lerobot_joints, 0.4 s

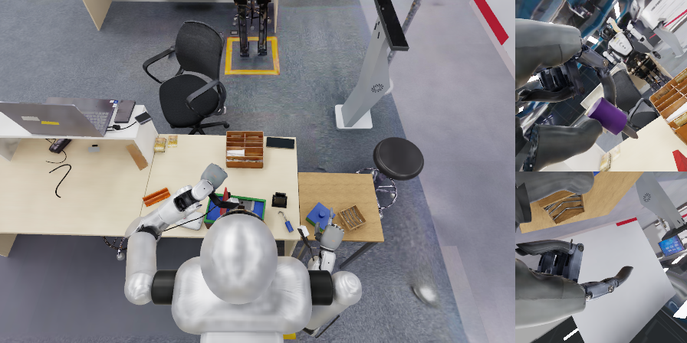R joints 13 18 -24 -92 68 -39 -28, 329 -333 170, 85 -2 -52, 46 -43 78, 97, tips 54 88 122, 46 202 105, 15 109 55, -1 115 59, -24 114 57. L joints -52 22 -49 -113 -53 -63 18, 443 123 310, 47 26 -84, -75 63 -22, 23, tips 40 -122 88, 43 -143 128, 17 -105 64, 1 -110 63, -23 -110 63. Camera -118 -38 1402, 48 0 -88, 1 -100 0
{"right_j1.pos": 13.4, "right_j2.pos": 17.7, "right_j3.pos": -23.9, "right_j4.pos": -91.9, "right_j5.pos": 67.6, "right_j6.pos": -38.6, "right_j7.pos": -27.5, "right_grip.pos": 100, "right_thumb_x.pos": 53.7, "right_thumb_y.pos": 87.8, "right_thumb_z.pos": 122.0, "right_index_x.pos": 46.0, "right_index_y.pos": 201.9, "right_index_z.pos": 104.6, "right_middle_x.pos": 15.3, "right_middle_y.pos": 109.0, "right_middle_z.pos": 54.7, "right_ring_x.pos": -0.7, "right_ring_y.pos": 115.4, "right_ring_z.pos": 59.2, "right_little_x.pos": -24.4, "right_little_y.pos": 113.9, "right_little_z.pos": 57.2, "left_j1.pos": -52.2, "left_j2.pos": 22.0, "left_j3.pos": -49.4, "left_j4.pos": -113.5, "left_j5.pos": -53.1, "left_j6.pos": -63.2, "left_j7.pos": 17.7, "left_grip.pos": 25, "left_thumb_x.pos": 40.4, "left_thumb_y.pos": -121.8, "left_thumb_z.pos": 88.1, "left_index_x.pos": 43.4, "left_index_y.pos": -143.1, "left_index_z.pos": 127.5, "left_middle_x.pos": 16.8, "left_middle_y.pos": -105.1, "left_middle_z.pos": 63.9, "left_ring_x.pos": 1.1, "left_ring_y.pos": -109.8, "left_ring_z.pos": 63.3, "left_little_x.pos": -22.5, "left_little_y.pos": -110.0, "left_little_z.pos": 62.6}

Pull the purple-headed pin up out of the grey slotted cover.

{"right_j1.pos": 13.4, "right_j2.pos": 17.7, "right_j3.pos": -23.9, "right_j4.pos": -91.9, "right_j5.pos": 67.6, "right_j6.pos": -38.6, "right_j7.pos": -27.5, "right_grip.pos": 100, "right_thumb_x.pos": 53.7, "right_thumb_y.pos": 87.8, "right_thumb_z.pos": 122.0, "right_index_x.pos": 46.0, "right_index_y.pos": 201.9, "right_index_z.pos": 104.6, "right_middle_x.pos": 15.3, "right_middle_y.pos": 109.0, "right_middle_z.pos": 54.7, "right_ring_x.pos": -0.7, "right_ring_y.pos": 115.4, "right_ring_z.pos": 59.2, "right_little_x.pos": -24.4, "right_little_y.pos": 113.9, "right_little_z.pos": 57.2, "left_j1.pos": -49.7, "left_j2.pos": 25.3, "left_j3.pos": -47.6, "left_j4.pos": -104.3, "left_j5.pos": -56.2, "left_j6.pos": -55.0, "left_j7.pos": 14.1, "left_grip.pos": 0, "left_thumb_x.pos": 40.5, "left_thumb_y.pos": -121.6, "left_thumb_z.pos": 88.4, "left_index_x.pos": 43.4, "left_index_y.pos": -142.7, "left_index_z.pos": 127.5, "left_middle_x.pos": 16.8, "left_middle_y.pos": -105.1, "left_middle_z.pos": 63.9, "left_ring_x.pos": 1.1, "left_ring_y.pos": -109.8, "left_ring_z.pos": 63.2, "left_little_x.pos": -22.5, "left_little_y.pos": -110.0, "left_little_z.pos": 62.6}
